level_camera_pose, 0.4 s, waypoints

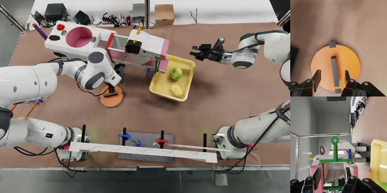R 286 766 595, -97 0 25, 0 100 -1, 47. L -233 891 397, -2 100 0, 13 0 -99, 46. Camera 1040, -2 94 35, 100 2 0
R572691399403500525500600499047 L442723349498600500513500401046

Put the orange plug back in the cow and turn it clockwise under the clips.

L431729348500600500523500403045
